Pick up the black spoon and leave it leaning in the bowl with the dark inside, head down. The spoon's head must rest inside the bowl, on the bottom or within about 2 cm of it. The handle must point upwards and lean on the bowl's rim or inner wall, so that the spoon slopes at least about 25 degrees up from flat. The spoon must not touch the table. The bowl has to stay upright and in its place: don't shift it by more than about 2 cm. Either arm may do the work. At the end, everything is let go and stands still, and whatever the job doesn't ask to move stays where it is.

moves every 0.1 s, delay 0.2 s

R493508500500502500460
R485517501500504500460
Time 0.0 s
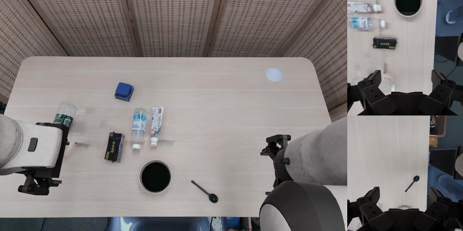C568 R557624265499600500496500400085e555541146 L433623271501600501499501400085e430541151

R472533501500509500460
R460548500499514500460
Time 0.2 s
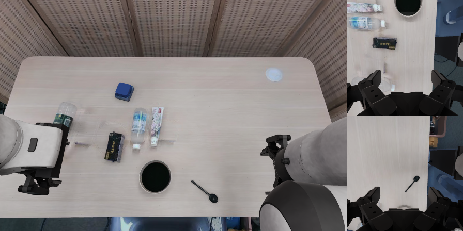C568 R557625265499600501495501400069e555541146 L433623271501600501499501400085e430541151

R451563500498520500470
R448571500498524500481
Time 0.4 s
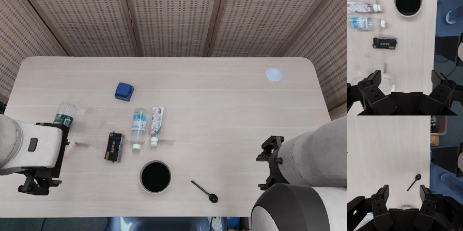C568 R553629266499600502489502401043e554541147 L433623271501600501499501400085e430541151

R448576500497527500494
R450577500497528501500
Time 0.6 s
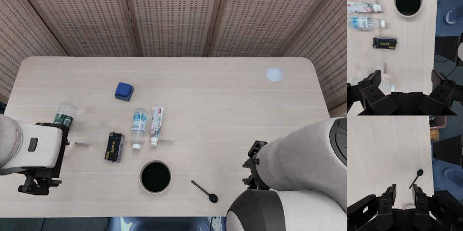C568 R545637266500600503478503402025e553539150 L433623271501600501499501400085e430541151

R452578500497528501500
R454579500497528501500
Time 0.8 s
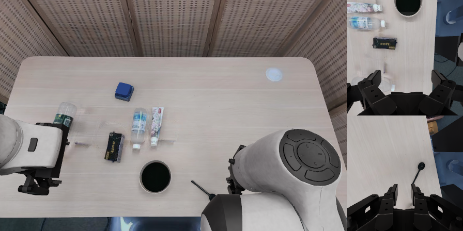C568 R536650266501600503462503408024e551537158 L433623271501600501499501400085e430541151

R458576500496524501500
R462574499496520502500
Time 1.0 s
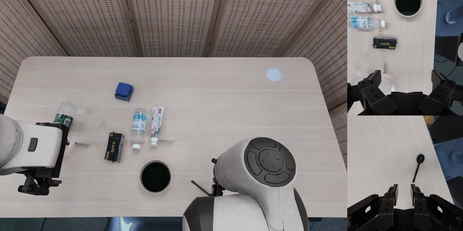C568 R530660267501600504450504414024e549534167 L433623271501600501499501400085e430541151

R470565499496514502500
R478557500496509502500
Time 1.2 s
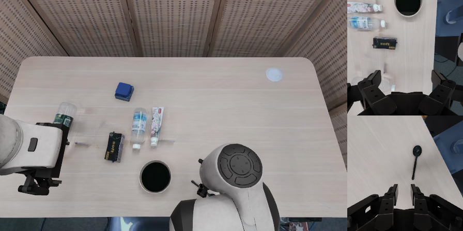C568 R525667266501600503443503418024e548533175 L433623271501600501499501400085e430541151

R486543502497505501500
R491532504497503500500
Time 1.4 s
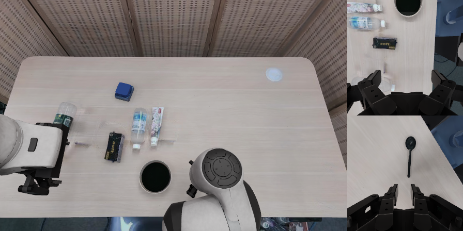C568 R521676265500600502439502421024e547533185 L433623271501600501499501400085e430541151

R494520505
R496512505
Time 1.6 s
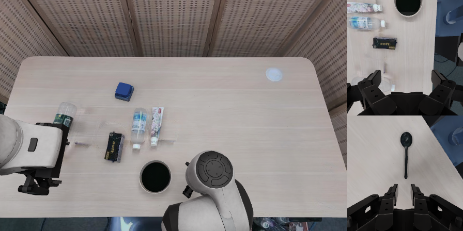C568 R519681265500600501437501422024e547533193 L433623271501600501499501400085e430541151

R497507504
R498505503
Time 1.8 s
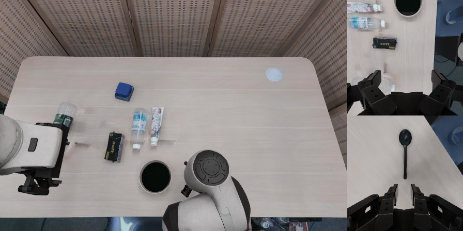C568 R519682266500600500437500422024e547534195 L433623271501600501499501400085e430541151

R499505501
R500505501
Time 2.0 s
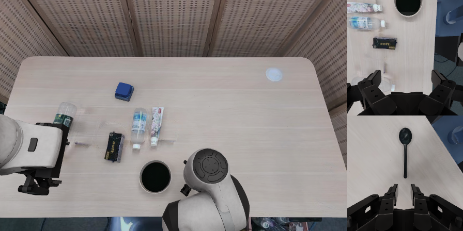C568 R519682266500600500437500422024e547534196 L433623271501600501499501400085e430541151

R500506500
R499505501
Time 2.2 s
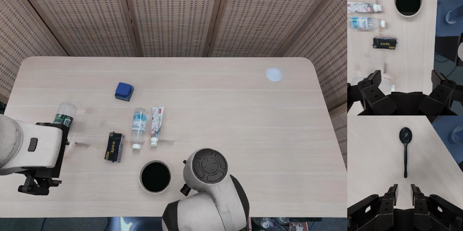C568 R519682266501600500437501422024e547534196 L433623271501600501499501400085e430541151

R499504501
R499502501
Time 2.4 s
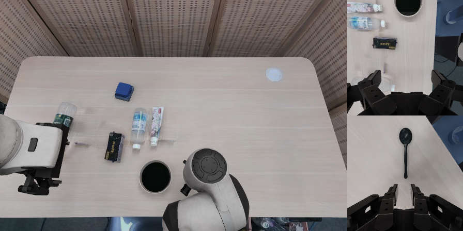C568 R519683266501600500437500422024e547534197 L433623271501600501499501400085e430541151

hold
hold
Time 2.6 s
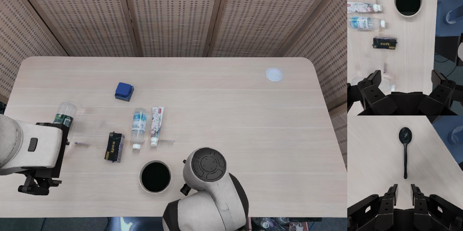C568 R519684266500600499437500423024e547534198 L433623271501600501499501400085e430541151

hold
hold
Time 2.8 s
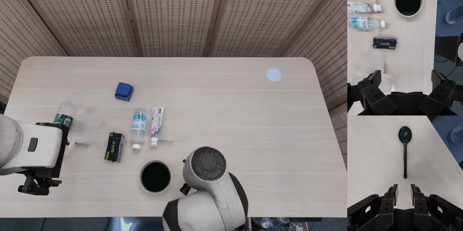C568 R519684267500600499437499423024e547534199 L433623271501600501499501400085e430541151

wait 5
R505505495
R509511491
R513521487501499500500
R516531484
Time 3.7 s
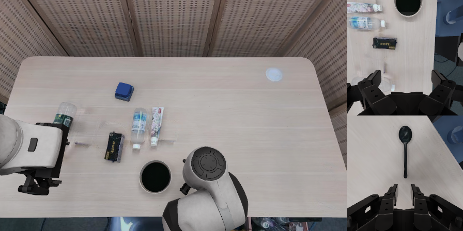C568 R519684267500600500437500422024e547534199 L433623271501600501499501400085e430541151

R514535485
R510536488
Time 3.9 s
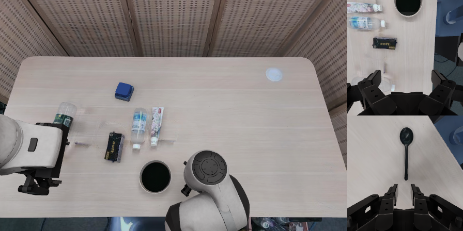C568 R521686265501600502438502421024e548535201 L433623271501600501499501400085e430541151

R505530492497502502500
R501524496497502502500
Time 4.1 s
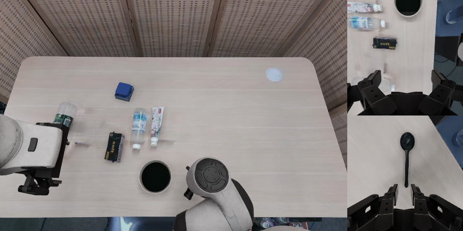C568 R523691263502600502439503421024e549536205 L433623271501600501499501400085e430541151

R499518498
R497513500
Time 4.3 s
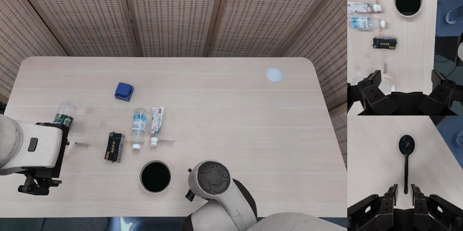C568 R524695262501600501438501422024e551537211 L433623271501600501499501400085e430541151

R496509501
R496507501
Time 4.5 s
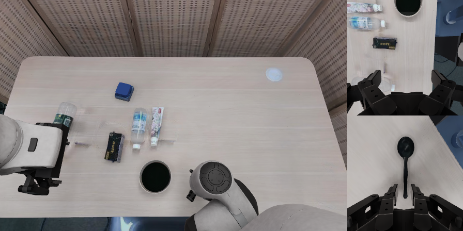C568 R524696262500600500438500422024e551538213 L433623271501600501499501400085e430541151

R496505501
R497505501
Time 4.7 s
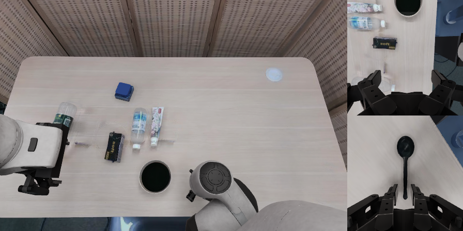C568 R524697262500600500438500422024e551538213 L433623271501600501499501400085e430541151

R497504501
R497505501
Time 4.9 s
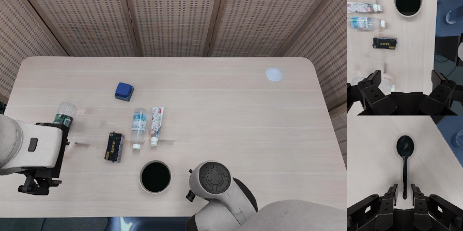C568 R524697262500600500438501422024e551538213 L433623271501600501499501400085e430541151

R497504501
R498504501
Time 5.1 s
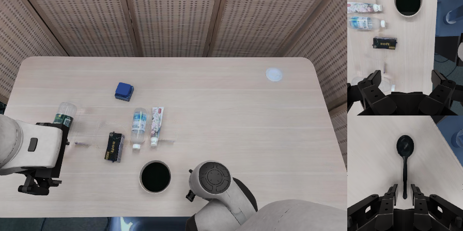C568 R523697262500600500437500422024e551538214 L433623271501600501499501400085e430541151

R499503500
R500501500
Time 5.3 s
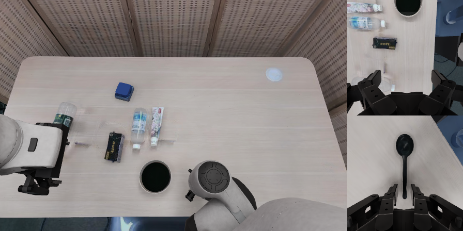C568 R523698262500600500437500422024e550539215 L433623271501600501499501400085e430541151

hold
hold
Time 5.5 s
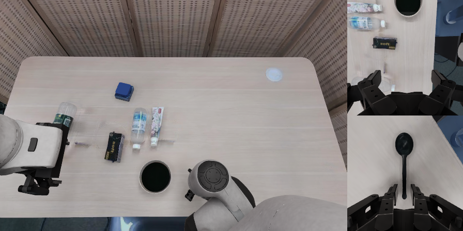C568 R523698262500600499437499422024e550539216 L433623271501600501499501400085e430541151

hold
hold
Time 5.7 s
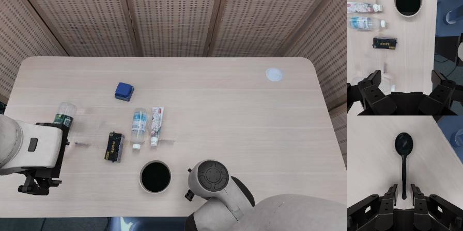C568 R523698262500600499437499422024e550539216 L433623271501600501499501400085e430541151

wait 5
R501498500501500500476
R501498500501500500476
R501498500501500500477
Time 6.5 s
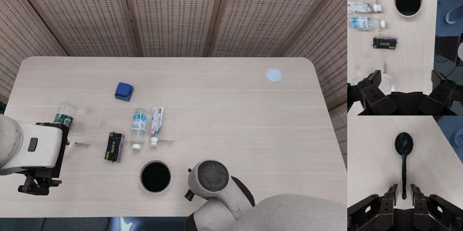C568 R523698262500600499437499422023e550539216 L433623271501600501499501400085e430541151

R501499499500500500489
R501499499500500500488
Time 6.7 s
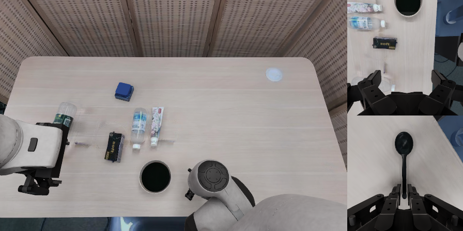C568 R523698262500600500437500422012e550539216 L433623271501600501499501400085e430541151

R501499499500500500488
R501499499
R501499499
R501499499
R501499499
R501494499
R502489498
R502476498
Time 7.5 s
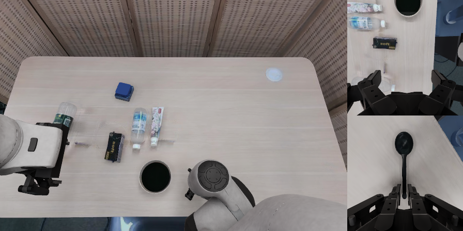C568 R522698263499600500437500422012e550539215 L433623271501600501499501400085e430541151

R504465498
R497450498
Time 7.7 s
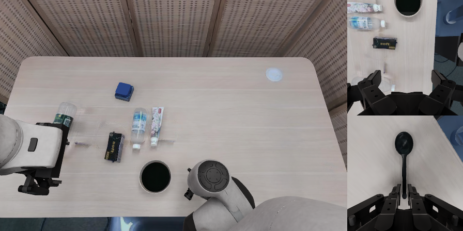C568 R522695263498600500436498423012e550538211 L433623271501600501499501400085e430541151

R491440498501498497490
R473438497503489500490
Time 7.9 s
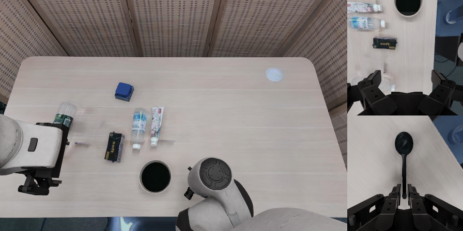C568 R521691263498600499436498423012e549536205 L433623271501600501499501400085e430541151

R457440498505479503490
R445453497505470508490
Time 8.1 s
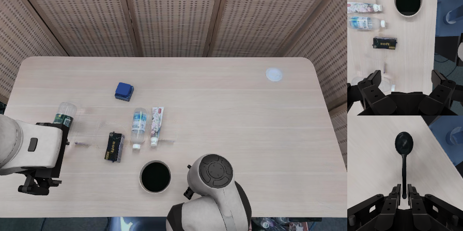C568 R519680263499600501440500420012e545533190 L433623271501600501499501400085e430541151

R440465497504464511490
R442478497502462513490
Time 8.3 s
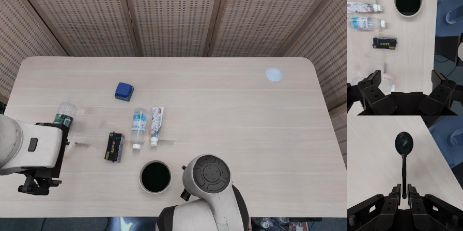C568 R511673263496600505453503412012e545533181 L433623271501600501499501400085e430541151

R445487498500461513490
R445493499498460514490
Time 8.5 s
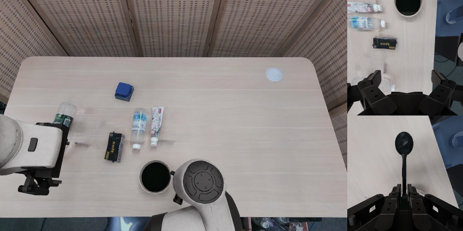C568 R504669263490599507472504404012e546533178 L433623271501600501499501400085e430541151

R442496500496460514490
R439500500494462514490
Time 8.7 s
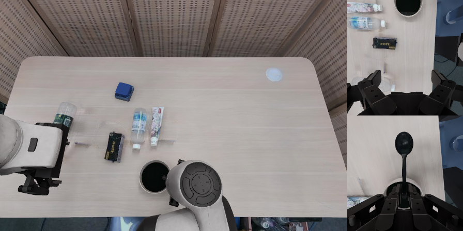C568 R498667262484599506492504400012e547533178 L433623271501600501499501400085e430541151

R437504501493465514490
R439507502493470512490
